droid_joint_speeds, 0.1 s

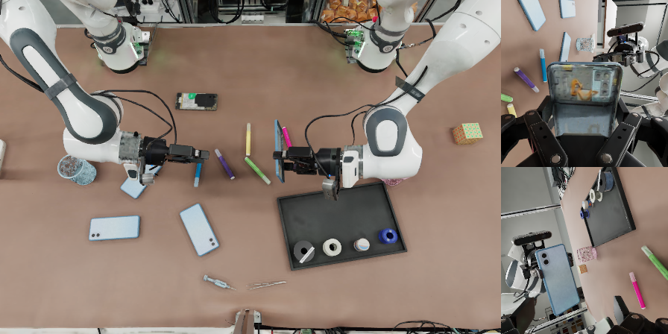R joints -22 28 48 -116 78 133 -30, 548 -106 265, 0 95 -31, -19 -30 -93, 85. L joints 19 36 -48 -107 -65 131 35, 555 94 263, -13 -95 -30, -1 -30 95, 78. Camera 861 30 1063, -34 -1 -94, -1 100 -1

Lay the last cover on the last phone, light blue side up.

[0.07, 0.32, 0.16, 0.08, 0.39, -0.06, -0.88, 0.00, -0.09, 0.38, -0.14, 0.19, -0.18, -0.04, 0.29, 0.40]
